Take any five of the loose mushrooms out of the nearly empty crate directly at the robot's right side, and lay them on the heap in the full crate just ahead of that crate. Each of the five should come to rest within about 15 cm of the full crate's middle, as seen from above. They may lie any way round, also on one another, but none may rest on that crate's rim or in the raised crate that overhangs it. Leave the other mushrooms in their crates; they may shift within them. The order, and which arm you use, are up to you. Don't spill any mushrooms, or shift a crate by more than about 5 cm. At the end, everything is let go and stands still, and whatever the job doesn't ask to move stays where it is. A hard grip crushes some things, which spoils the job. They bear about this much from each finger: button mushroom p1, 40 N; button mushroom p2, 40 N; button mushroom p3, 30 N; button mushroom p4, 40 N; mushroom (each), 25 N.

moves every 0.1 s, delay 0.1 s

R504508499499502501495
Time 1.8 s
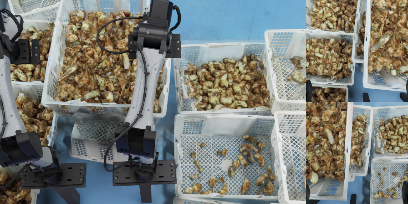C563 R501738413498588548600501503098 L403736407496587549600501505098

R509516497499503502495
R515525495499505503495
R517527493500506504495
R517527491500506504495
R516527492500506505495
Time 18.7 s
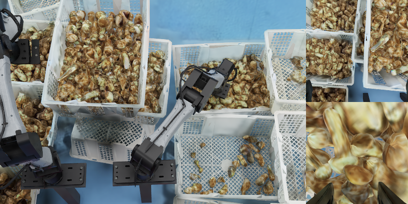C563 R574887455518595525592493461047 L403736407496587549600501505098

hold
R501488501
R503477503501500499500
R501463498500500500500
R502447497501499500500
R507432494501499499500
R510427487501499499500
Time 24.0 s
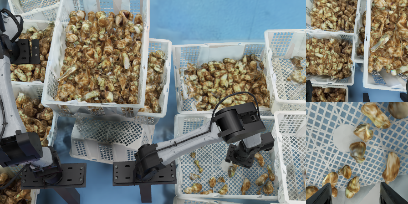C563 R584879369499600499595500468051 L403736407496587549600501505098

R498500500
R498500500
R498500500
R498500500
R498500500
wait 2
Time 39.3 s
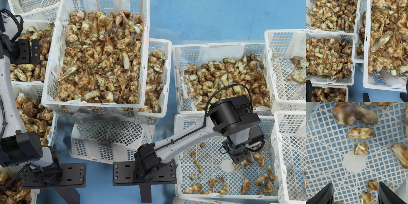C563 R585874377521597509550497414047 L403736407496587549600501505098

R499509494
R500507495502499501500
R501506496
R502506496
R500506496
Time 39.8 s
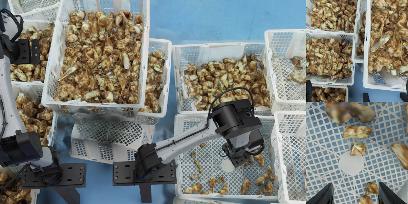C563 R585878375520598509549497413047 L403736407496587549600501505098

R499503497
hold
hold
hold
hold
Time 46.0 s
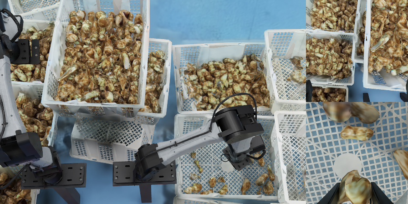C563 R586883374519598512557499418031 L403736407496587549600501505098

hold
R494492504500498500500
R488484507500497499500
R485474517500494498500
R487468528501491497500
R490467538501489495500
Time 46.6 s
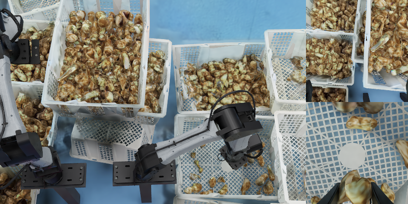C563 R581878374517598512559500419031 L403736407496587549600501505098

R491469539501489495500
R490473537500490497500
R490475535499490497500
R491477536499490497500
R492478536499490496500
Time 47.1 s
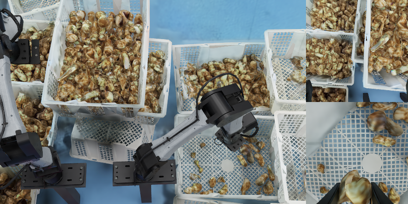C563 R578865389519597517571498429031 L403736407496587549600501505098

R493479537499489496500
R495480537498489495500
R499481540499489494500
R504480544499488493500
R507480547500488492500
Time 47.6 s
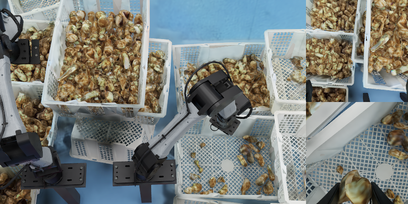C563 R572858403517597519581497441031 L403736407496587549600501505098

R508481548500488492500
R508485548500488492500
R508488548499488492500
R508496548499488492500
R506506546498488493500
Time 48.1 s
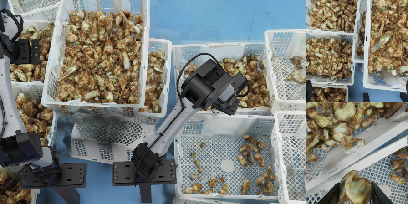C563 R574850422521595525589492455031 L403736407496587549600501505098

R504521540497488494500
R501532534495488496500
R502540530494489496500
R504541530495489496500
R505544527495489495500
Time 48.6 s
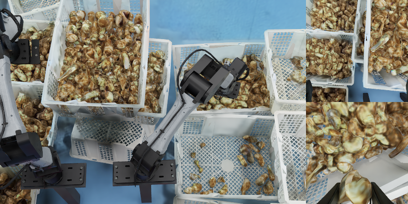C563 R578854439523593529594486469031 L403736407496587549600501505098

R505547523495489496500
R504549517495490496500
R503550513495491496500
R501548509496492497500
R500544507496493497500
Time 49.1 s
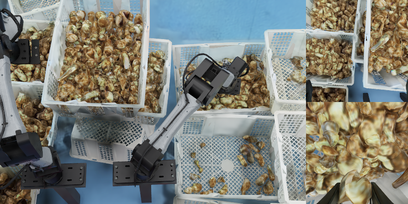C563 R583866448524592531596481480031 L403736407496587549600501505098

R497535504496495498500
R497532503496497499500
R497530502497498499500
R496530502497498499500
R494531499496498500500
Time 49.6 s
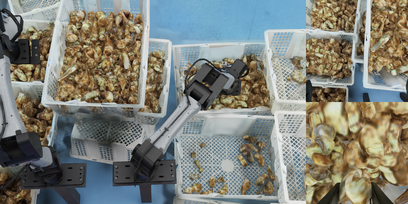C563 R585873451525591532597479485031 L403736407496587549600501505098

R494530498496499500500
R495529498497499499500
R494526497497499499500
R494526497497500500500
R495527498
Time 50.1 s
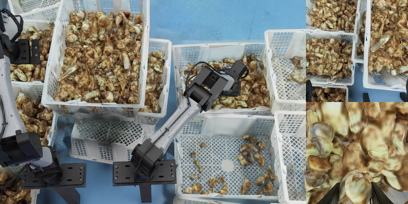C563 R586877452525592532597479486031 L403736407496587549600501505098

R495525497497500500500
R493524495497500500500
R492522494497500500500
R493520495497500500500
R493521495497500500500
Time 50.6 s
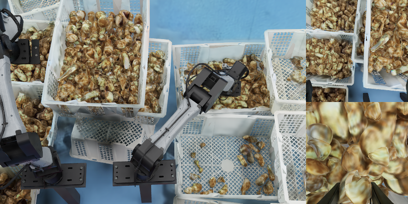C563 R586879453525591532597478486031 L403736407496587549600501505098

R493520495497500500500
R492518495497500500500
R495511498
R498502502
R501498504
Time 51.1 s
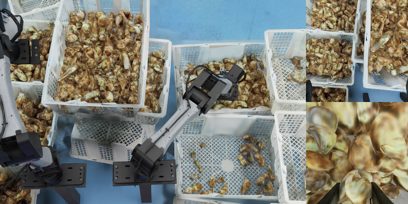C563 R584884450524593529597479487031 L403736407496587549600501505098

R501498503
R501498502
hold
hold
hold
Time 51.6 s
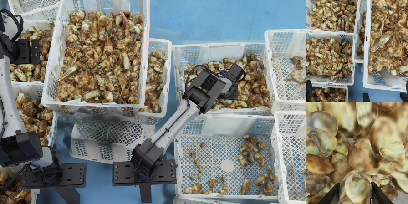C563 R584884451525592530597478487031 L403736407496587549600501505098

hold
R500500500500500500518
R500500500500500500518
R500500500500500500509
hold
hold
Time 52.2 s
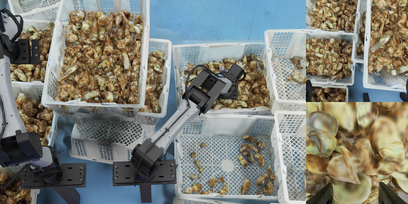C563 R584884451525592530597478487048 L403736407496587549600501505098

hold
R501488501
R502476502
R499462495499502502500
R498447491498503503500
R500435486498504503500
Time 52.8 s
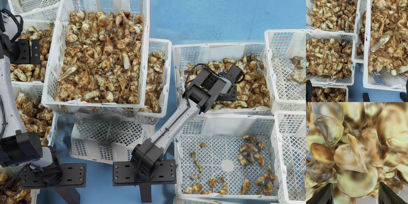C563 R581883448522594526597481488048 L403736407496587549600501505098

R501433480498505503500
R499446470496506504500
R497460463495507505500
R498469457494507505500
R498472454494507505500
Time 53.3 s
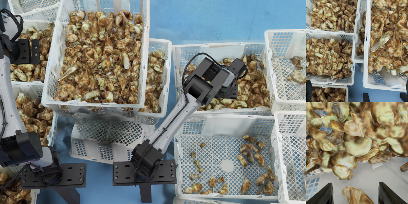C563 R577866439517597519598486486048 L403736407496587549600501505098

R500471456495507505500
R501470458496507504500
R500473458496507504500
R498477456495506504500
R497482454494506504500
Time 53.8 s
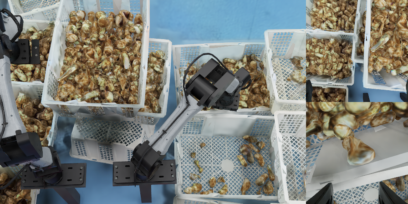C563 R574861422510599509597492479048 L403736407496587549600501505098

R498484453494506504500
R498486453493506504500
R498487453493505504500
R497490454494505504500
R497491454494504504500
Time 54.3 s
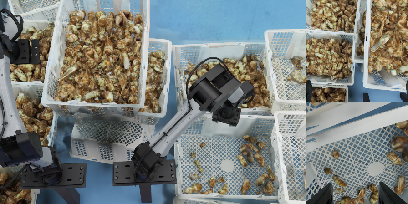C563 R572860404503600499596496472048 L403736407496587549600501505098

R496494454493504504500
R496495454493504503500
R496497455493504503500
R496499454493504503500
R498502456494503503500
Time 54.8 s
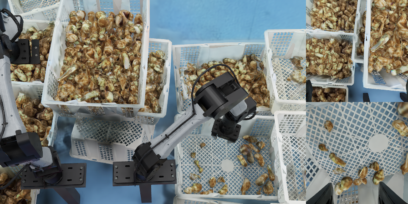C563 R569863387497599489594499466048 L403736407496587549600501505098

R495506455494503503500
R494511456494503503500
R491516456493502504500
R488522459493502505500
R484525462494501506500
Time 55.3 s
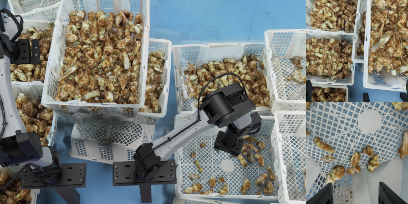C563 R571866373496599484592498461048 L403736407496587549600501505098

R484522468495501505500
R486514476496500505500
R487512481497500504500
R488512485498500504500
R488513485498500504500
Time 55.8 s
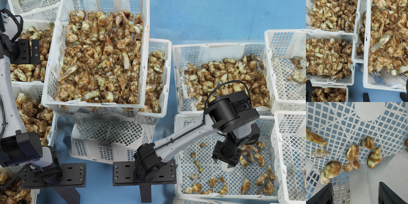C563 R569873366493598480592498460048 L403736407496587549600501505098

R488512485498501504500
R491511487498501503500
R493510487
R494510488
R495509489
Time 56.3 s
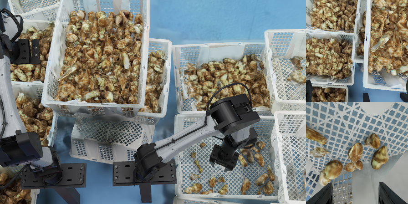C563 R567878364491597478592500460048 L403736407496587549600501505098

R497505491
R497503492
R498501492
R498501492
R497501492
R497501493
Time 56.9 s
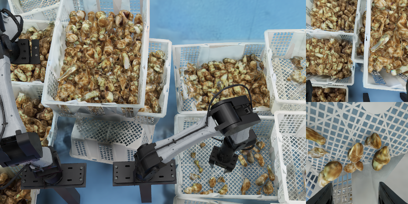C563 R566879363491597478592500460048 L403736407496587549600501505098

R497501494
R497501496
R497501497
R497501498
R497500499
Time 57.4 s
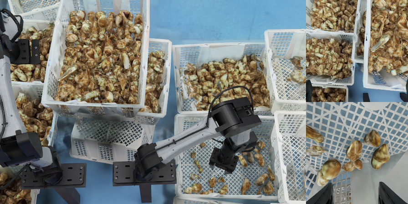C563 R566879361490597478591500460048 L403736407496587549600501505098

R498500499
R498500499
R498500499
R498500499
R498500500
R498500500
R496508498
R494516496
R492526493
R493531492
R498531493
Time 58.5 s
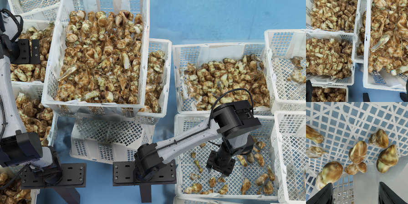C563 R563886359489597477591501459048 L403736407496587549600501505098

R504529496
R508524498
R508522498
R508519499
R508518499
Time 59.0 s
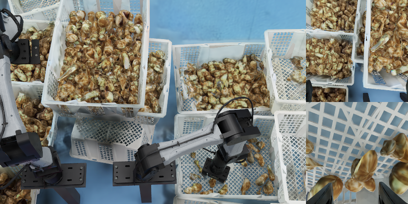C563 R560897356488597477591502459048 L403736407496587549600501505098

R508515500
R509512500
R509509501501499498495
R510507501501499498495
R510504502501499498495
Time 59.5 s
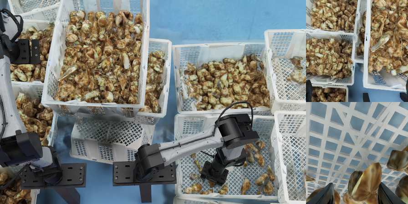C563 R560903355487597477591502459045 L403736407496587549600501505098

R509502503501499498495
R509501503501500497495
R508501503501500498495
R507501503501500498495
R507500503501500498495
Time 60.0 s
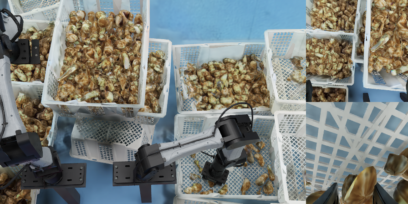C563 R560904355488597477592502460036 L403736407496587549600501505098

R506500503501500498495
R505500502500500499495
R504500502500500499495
R502500501500500500495
R500500501500500500495
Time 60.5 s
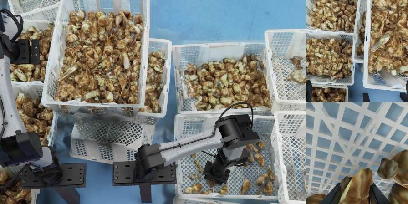C563 R562904355490597478592500460029 L403736407496587549600501505098

R500500501500500500495
R499500500500500500495
R506494503501500499508
R513489505501500497500
R516478508501500496500
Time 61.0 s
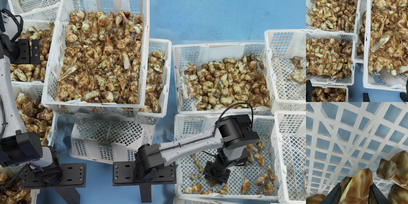C563 R562904355490597478592500460028 L403736407496587549600501505098

R519468511502500496500
R517456512501500496500
R515449514501500497500
R507450514501500499500
R502453513500500500500
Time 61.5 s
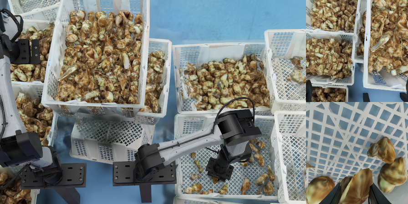C563 R564893357490597478592500460028 L403736407496587549600501505098

R501467510
R504479509
R504486507
R503488506
R504488506
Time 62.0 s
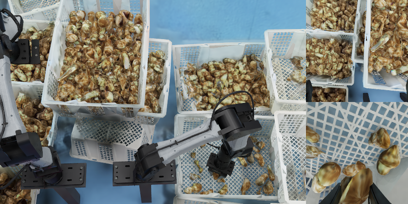C563 R563886358489597477592501460028 L403736407496587549600501505098

R505488506
R506490506
R504493504
R501497501
hold
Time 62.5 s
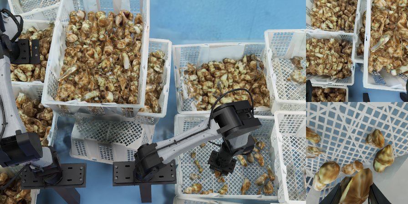C563 R565883359491597477592499460028 L403736407496587549600501505098

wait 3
R501490504501500500500
R502481508503499499500
R507470520505498497500
R511464531507498495500
R511466537508497495500
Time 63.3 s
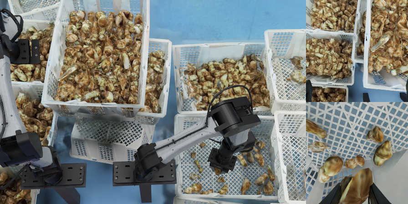C563 R565877362492597479592499461028 L403736407496587549600501505098

R509471537509498495500
R507476536509498496500
R506478535508498496500
R507479537509498496500
R508479538509498496500
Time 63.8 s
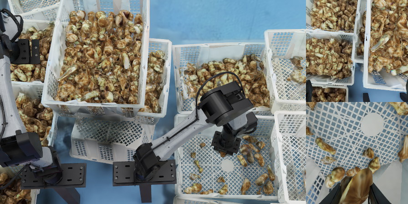C563 R569865377500599488594496466028 L403736407496587549600501505098

R509480539509498495500
R512481541510498494500
R516481544511498493500
R518481546511497493500
R521482549512497492500
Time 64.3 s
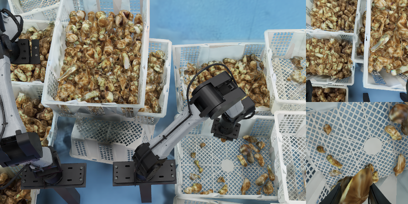C563 R570858390505600497595494470028 L403736407496587549600501505098

R522482550512497491500
R522484551512497491500
R522484551512497491500
R523487552512497491500
R522491551512497491500
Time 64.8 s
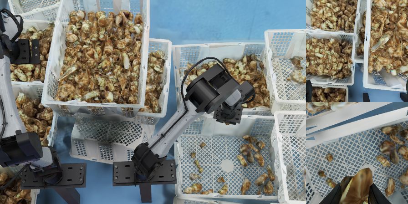C563 R575853407515599509596488474028 L403736407496587549600501505098

R520497550511497492500
R516505547509497493500
R513516543508497495500
R511523540507497496500
R512528538506497496500
